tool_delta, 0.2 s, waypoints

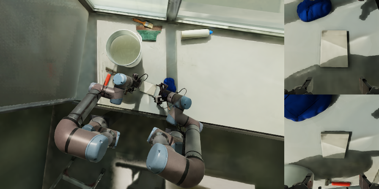R -5 1241 -30, -65 73 23, -33 0 -94, 88. L -147 1275 21, 23 97 -8, -33 0 -94, 87. Camera 1387, -8 100 -5, 100 8 0

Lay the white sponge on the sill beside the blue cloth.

done
